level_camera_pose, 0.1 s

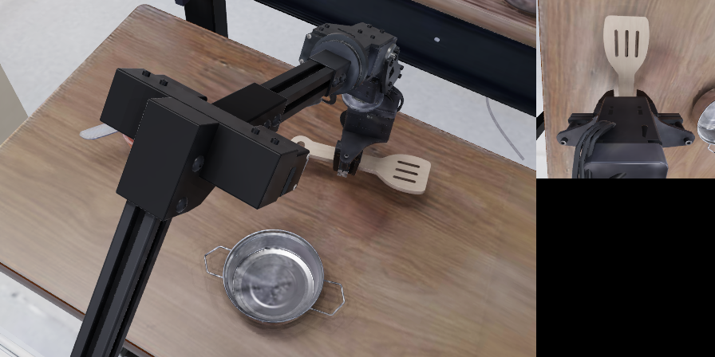R 87 594 407, -2 100 -4, -29 -4 -96, 27. Camera 635, 0 84 54, 100 0 0
R522649352498600496471496404027

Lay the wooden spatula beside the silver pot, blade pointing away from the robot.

R522647352499600499471499404000
